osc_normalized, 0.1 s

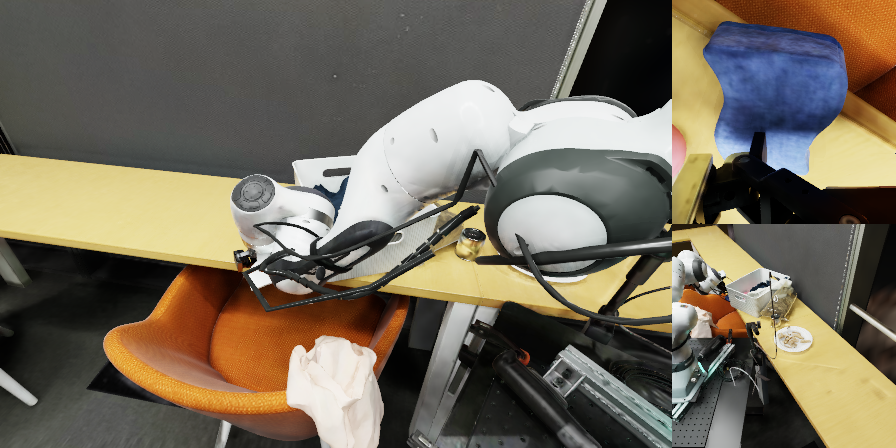R 843 9 10, 41 -33 -85, 41 90 -15, 88. Camera 309 389 548, 53 -64 -55, -76 -65 3

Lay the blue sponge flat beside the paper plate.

[0.014, 0.009, 0.049, 0.002, -0.006, 0.003, -1.00]
